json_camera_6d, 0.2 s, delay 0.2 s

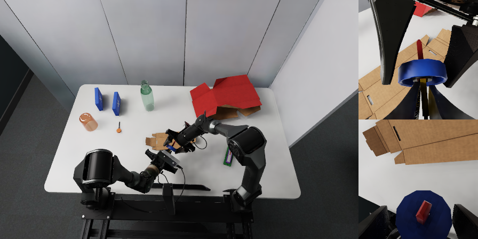R -37 133 961, -63 52 58, 76 56 33, 65. L -52 158 954, 41 -42 81, 84 51 -17, 6. Camera 978, 0 -51 -86
{"right": {"position": [-0.037, 0.133, 0.961], "rotation": [0.155, -0.646, 0.747, 0.759, 0.562, 0.328], "gripper": 0.065}, "left": {"position": [-0.052, 0.158, 0.954], "rotation": [0.344, -0.753, -0.561, 0.844, 0.510, -0.168], "gripper": 0.006}}

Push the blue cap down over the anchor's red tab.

{"right": {"position": [-0.031, 0.123, 0.964], "rotation": [0.321, -0.717, 0.619, 0.824, 0.534, 0.192], "gripper": 0.066}, "left": {"position": [-0.052, 0.158, 0.954], "rotation": [0.345, -0.753, -0.561, 0.843, 0.512, -0.168], "gripper": 0.000}}
